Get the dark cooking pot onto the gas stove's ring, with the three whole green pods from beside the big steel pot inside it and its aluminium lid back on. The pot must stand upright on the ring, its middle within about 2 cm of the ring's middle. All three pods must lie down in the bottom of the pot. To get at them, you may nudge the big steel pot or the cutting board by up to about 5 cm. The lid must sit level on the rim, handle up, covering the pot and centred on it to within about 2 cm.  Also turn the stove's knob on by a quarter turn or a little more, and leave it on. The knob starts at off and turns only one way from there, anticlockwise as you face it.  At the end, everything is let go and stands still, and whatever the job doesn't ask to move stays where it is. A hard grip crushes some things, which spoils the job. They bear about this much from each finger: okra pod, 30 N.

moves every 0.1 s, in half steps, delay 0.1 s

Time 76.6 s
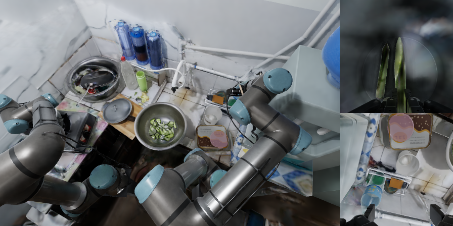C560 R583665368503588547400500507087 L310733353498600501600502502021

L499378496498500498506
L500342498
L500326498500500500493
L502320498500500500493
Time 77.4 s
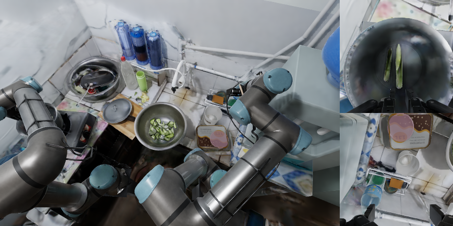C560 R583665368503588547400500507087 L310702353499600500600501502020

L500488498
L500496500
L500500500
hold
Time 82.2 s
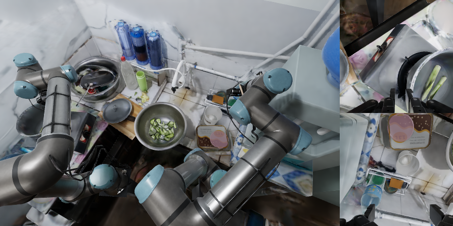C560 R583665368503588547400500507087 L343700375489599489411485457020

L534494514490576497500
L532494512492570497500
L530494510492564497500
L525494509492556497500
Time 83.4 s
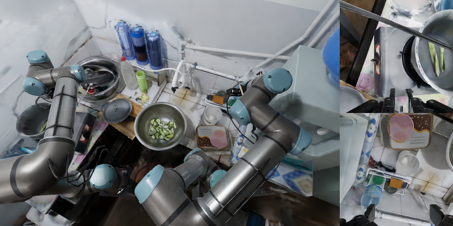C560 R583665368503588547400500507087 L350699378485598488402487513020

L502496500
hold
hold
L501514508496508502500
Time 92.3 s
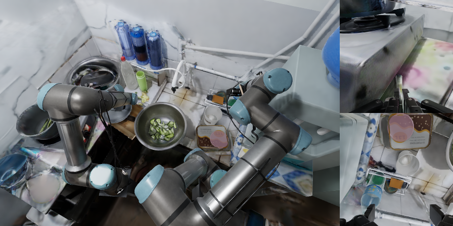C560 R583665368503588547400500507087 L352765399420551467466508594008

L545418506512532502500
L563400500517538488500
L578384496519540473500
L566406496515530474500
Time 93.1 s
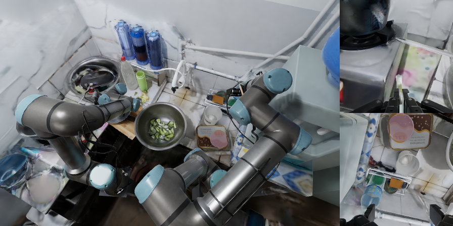C560 R583665368503588547400500507087 L363748399421561490488501599008

L504492501
L502494500
hold
hold
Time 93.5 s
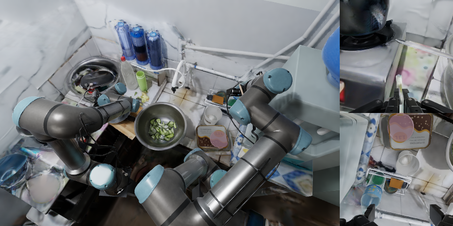C560 R583665368503588547400500507087 L364747399422562491489500599008

hold
hold
hold
L501454494501486496500
L500406488505472489500
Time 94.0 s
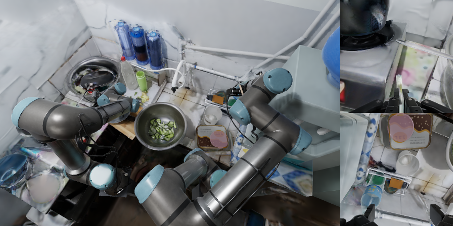C560 R583665368503588547400500507087 L364747398422562491488500599008

L502358482508458483500
L501328478511450478500
L501358480510460483500
L493356473510458481500
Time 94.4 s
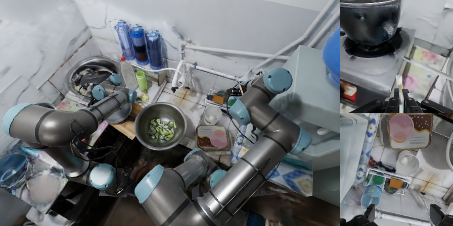C560 R583665368503588547400500507087 L364730397429567481472498596008

L484354468510456481500
L471360461511450478500
L460364457513444476500
L449378450515440474500
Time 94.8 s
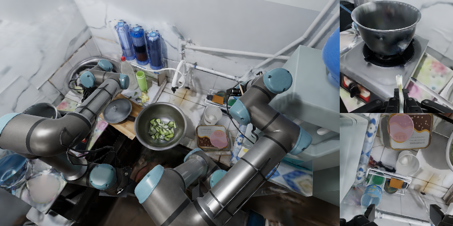C560 R583665368503588547400500507087 L362714393439574471454497589008

L441388447515438472500
L430398442515438472500
L424402439515438472500
L418406438515438472500
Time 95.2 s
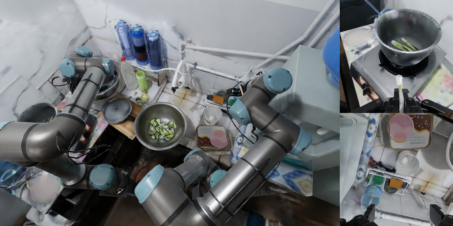C560 R583665368503588547400500507087 L355701387457582462433499574008

L415410436515438472500
L413412436515438472500
L413416436513438472500
L413416436513438472500
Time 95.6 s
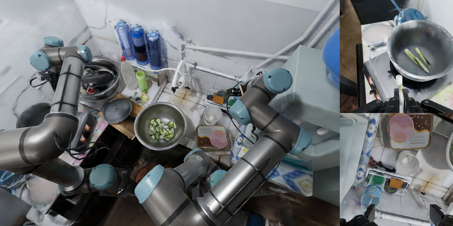C560 R583665368503588547400500507087 L345689379477588459416504554008

L413416436513438472500
L414416438513438472500
L414418438513438472500
L412418439515438472500
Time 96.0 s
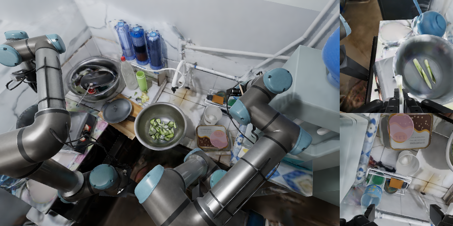C560 R583665368503588547400500507087 L333678370501592462405513528008

L412418439515438472500
L412418439515436472500
L412416439513436472500
L432438454509452479500
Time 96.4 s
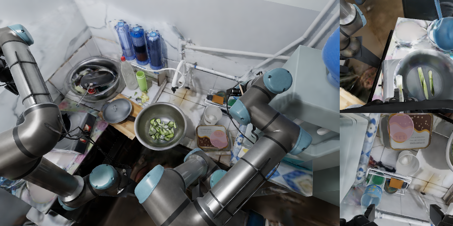C560 R583665368503588547400500507087 L323667363521593470403523504008

L452460470506468485500
L472480483503482492500
L485492492501490496500
L492500497
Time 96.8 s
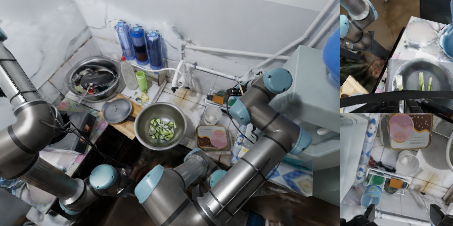C560 R583665368503588547400500507087 L319663360527593475404527495008

L496502499
L496504501
L498504502
hold
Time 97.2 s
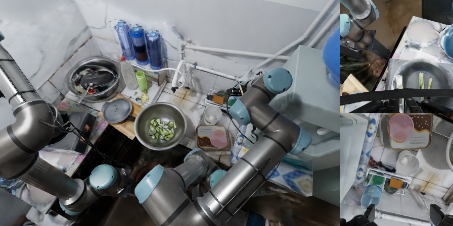C560 R583665368503588547400500507087 L318663360528593475404528493008

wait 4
L498510502
L493536507
L483576512
L476622515
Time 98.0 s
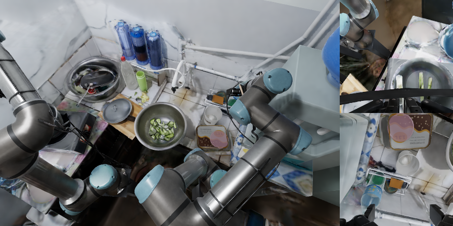C560 R583665368503588547400500507087 L317666361528593475404528493008

L471668514
L475704507
L481730494
L492742481
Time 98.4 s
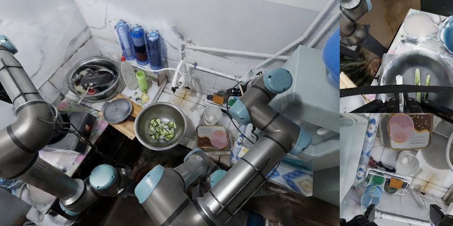C560 R583665368503588547400500507087 L314688363529592475404528494008

L502740468
L513720458
L519686455
L517638462
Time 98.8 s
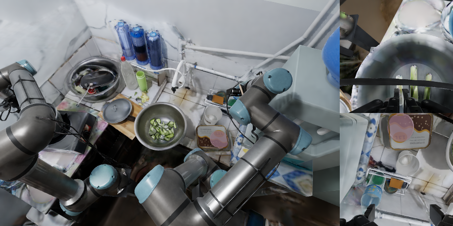C560 R583665368503588547400500507087 L314719359529592475404528494008

L512588470
L508548481
L505520489
L501506494
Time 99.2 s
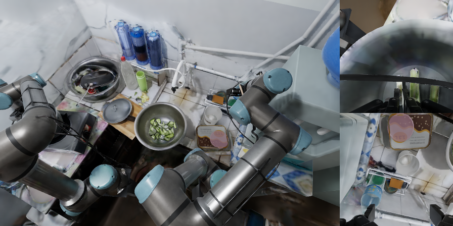C560 R583665368503588547400500507087 L316728356529592475404528494008

L499498496
L500494498
L498494498
L500494500
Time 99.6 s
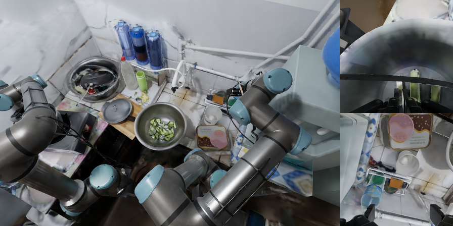C560 R583665368503588547400500507087 L316728356528593475404528494008

hold
hold
hold
hold
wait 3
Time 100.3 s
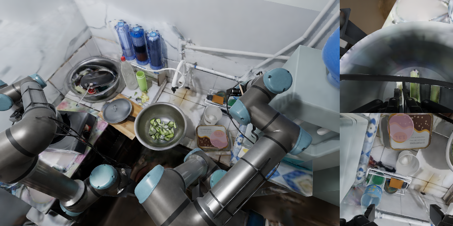C560 R583665368503588547400500507087 L316727356528593475404527494008

hold
L503512508
L506522513
L504522514
L508532513
L508538515
L507534511
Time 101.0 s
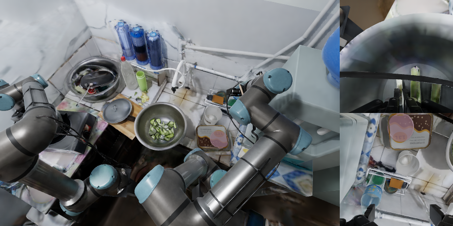C560 R583665368503588547400500507087 L316729358528593476404527494008

L509538511
L511542509
L509536507
L506528503500500498518
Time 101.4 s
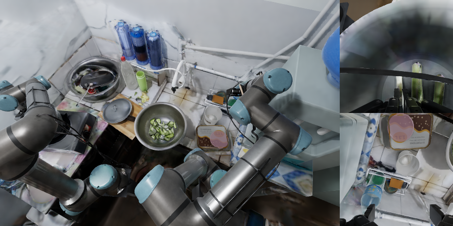C560 R583665368503588547400500507087 L317733359528593476404527494008

L504520501500500498518
L502466500498500498518
L502416500498502498518
L502368500498502498509
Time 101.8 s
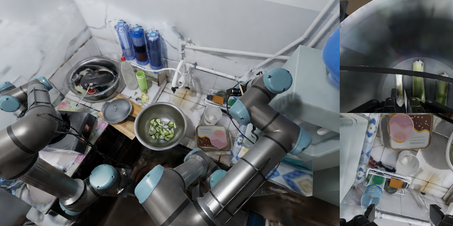C560 R583665368503588547400500507087 L318733360529593475404528493026

L500332500
L506318501500500500533
L506358501500500502533
L512358502500500502533
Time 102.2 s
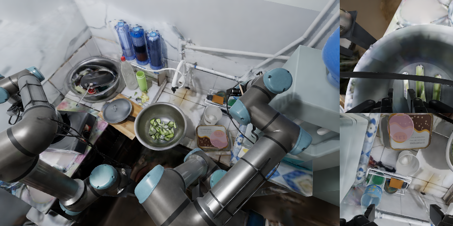C560 R583665368503588547400500507087 L318714360529592475404528494026

L536366518504488514534
L561366533505478524525
L589366549506468533511
L608370559507462541500
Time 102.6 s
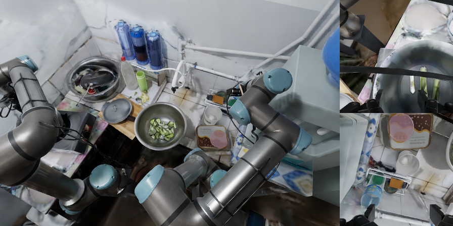C560 R583665368503588547400500507087 L323698363524594477403522489059

L589402547506470533500
L563434532505478524500
L536464518504488514500
L517482508503494506500
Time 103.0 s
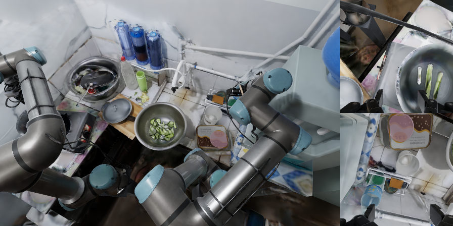C560 R583665368503588547400500507087 L333686368514597482403510477060

L508492503
L504496499
hold
hold
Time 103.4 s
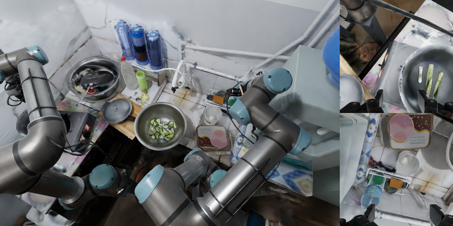C560 R583665368503588547400500507087 L334685369513598483403509476060

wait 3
L505512511
L526540543
L559582587500498502500
L606630634
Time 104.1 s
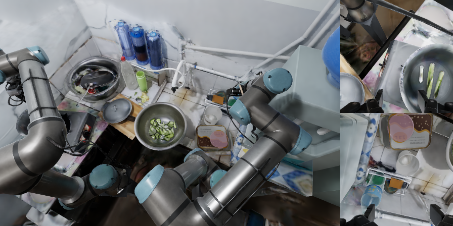C560 R583665368503588547400500507087 L336687371513598483403509476060

L654678668499498504500
L634652638
L673676641
L633632598
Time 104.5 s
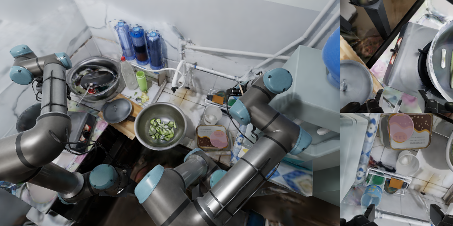C560 R583665368503588547400500507087 L352705389512598484403507476060

L672658599
L707680591498498500500
L672648569
L693660556
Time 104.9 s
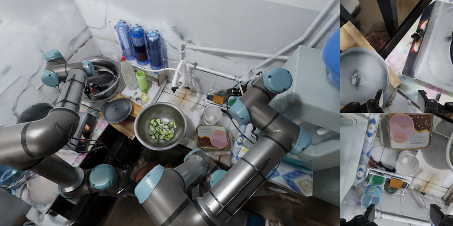C560 R583665368503588547400500507087 L373724401511598484403507475060

L692654536498498500500
L686644523
L655618511
L607582503
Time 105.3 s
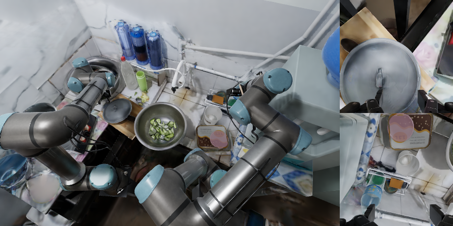C560 R583665368503588547400500507087 L395741406511598484403507475060

L564552498
L534530498
L516518498
L508512499
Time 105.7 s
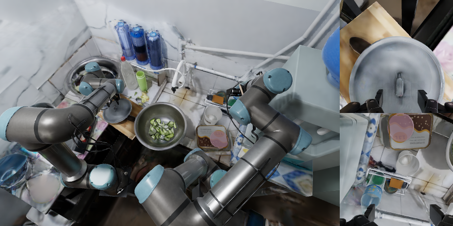C560 R583665368503588547400500507087 L402746406511598483404507475060

L504510499
L502508500
L500504500
hold
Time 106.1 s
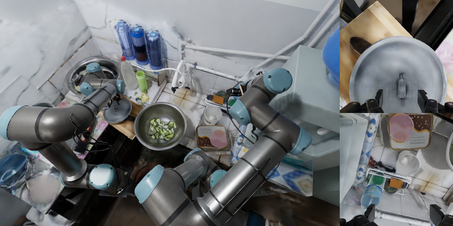C560 R583665368503588547400500507087 L403747406511598483404507475060

hold
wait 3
L498510500500496502500
L496522499500494502500
L496534499500492502500
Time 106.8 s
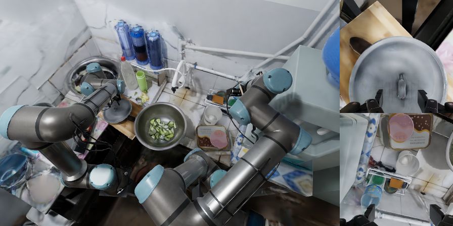C560 R583665368503588547400500507087 L403748406511598483404506474060

L496534497500492502500
L498526498500494502460
L498516498500496500460
L500510498500498500460
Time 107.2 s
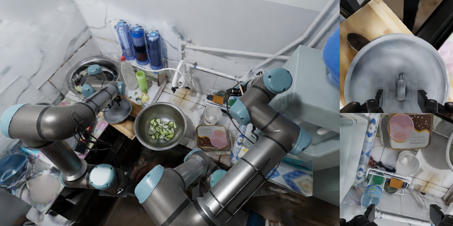C560 R583665368503588547400500507087 L402751406511598483404506471060

L500506498
L500504498500500500460
L500502498500500500463
L500500498500500500477
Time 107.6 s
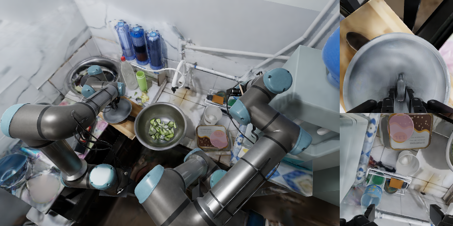C560 R583665368503588547400500507087 L402752406511598483405506471020

L500500500500500500480
L500500500500500500485
L500500500500500500487
L500498500500500500487
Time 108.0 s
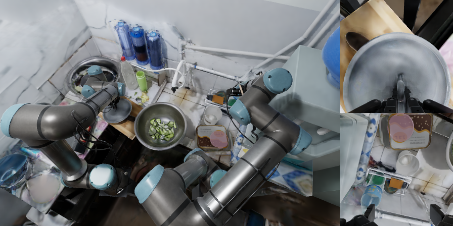C560 R583665368503588547400500507087 L402752406511598483405506471013

L500498500500500500487
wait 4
L503454496504500503490
L505410489511500509490
L508366487518500512490
L512336484522500513490
L508324481524500515490
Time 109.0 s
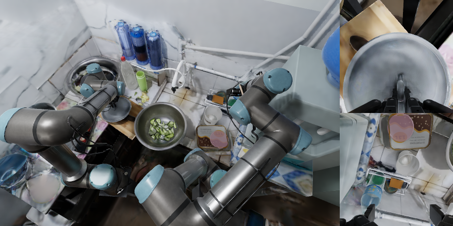C560 R583665368503588547400500507087 L403742404508599487404504471013

L506360485520500512490
L502358484522500511490
L485358480517492510490
L473348475515486508490
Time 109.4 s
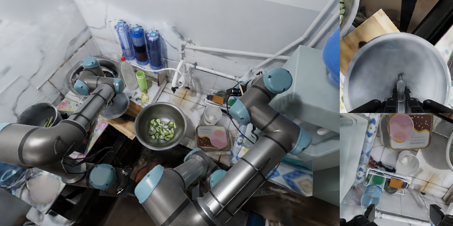C560 R583665368503588547400500507087 L403724402503600495404501471013

L450342468511476505490
L431340464506468503490
L440376471504472501490
L431378468502468502490
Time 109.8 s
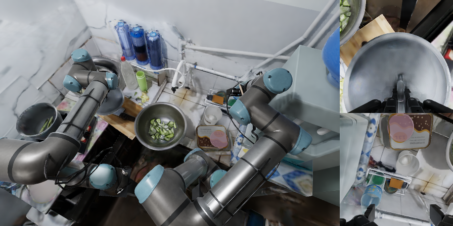C560 R583665368503588547400500507087 L397706398501600499408500461013

L425376465502466502490
L415364462502462500490
L406354457502460500490
L427384467502468500490
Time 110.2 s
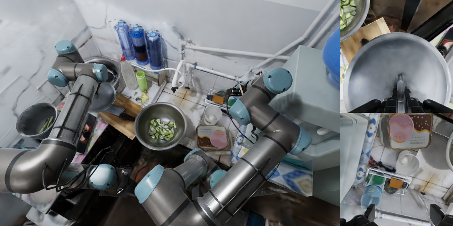C560 R583665368503588547400500507087 L388692395500600499414500448013

L449418476502478500490
L472450485502488500490
L487472492502494500490
L494484497
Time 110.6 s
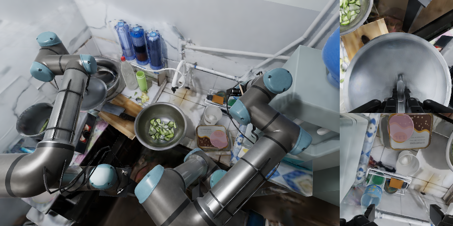C560 R583665368503588547400500507087 L382683392501600499419500441013

L498488498
L500492498
L500494500
hold
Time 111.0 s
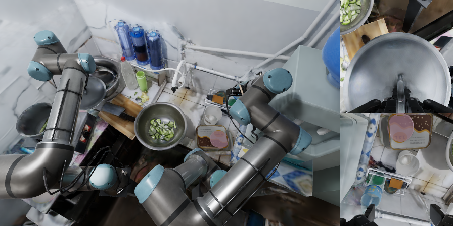C560 R583665368503588547400500507087 L382682392501600500420500440013

hold
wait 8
L484506498500496500490
L439514494500484500490
L373524484500468500490
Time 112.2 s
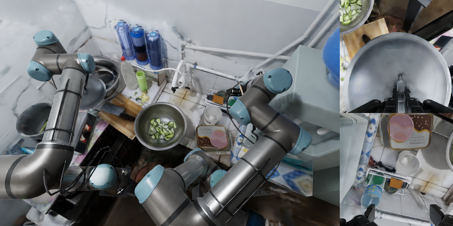C560 R583665368503588547400500507087 L381682391501600500420501440013

L298540463500448500490
L233552433498432500490
L277544439500442500490
L251550409500436500490
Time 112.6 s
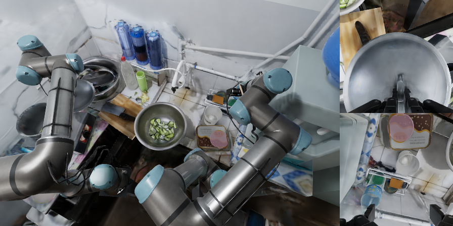C560 R583665368503588547400500507087 L356686387501600500435501424013

L317538426500452500490
L293544395500446500490
L286548372500442500490
L329538391498454500490
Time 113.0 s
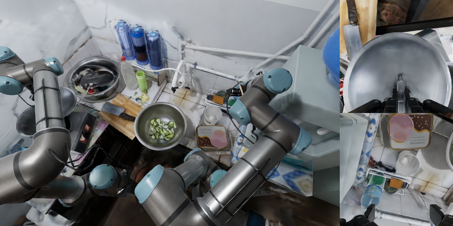C560 R583665368503588547400500507087 L332691376500600501454501411013

L338538383498456500490
L375530403498464500490
L412522428500474500490
L444514455500484500490
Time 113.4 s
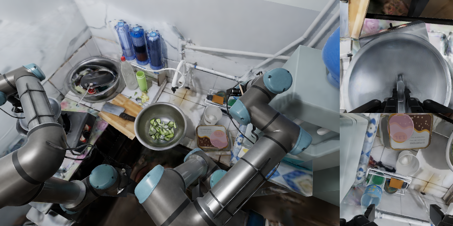C560 R583665368503588547400500507087 L314695363500600500470500405013

L469508476500492500490
L484506488
L491504495
L496502499
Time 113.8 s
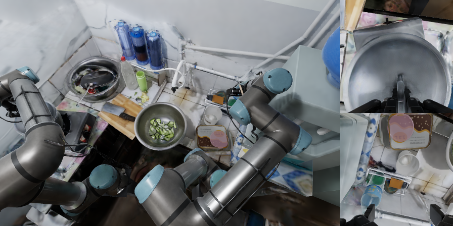C560 R583665368503588547400500507087 L310696360500600500473500404013

L496502499
hold
hold
hold
